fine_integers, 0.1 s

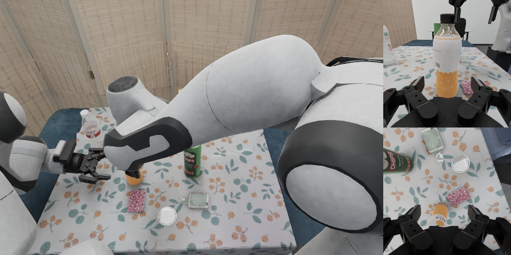R 381 123 198, 4 -1 -100, -86 50 -4, 85. L 456 268 94, -4 -98 -21, -100 4 1, 85. Camera -82 3 832, 70 -5 -71, -7 -100 0
38079,12303,19751,-15475,26943,-478,8472,45620,26787,9433,13293,-13779,10710,8470

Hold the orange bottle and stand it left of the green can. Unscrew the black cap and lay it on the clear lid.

40593,15444,20559,-14224,27990,-56,8500,45693,25425,9337,13305,-13776,10785,8478
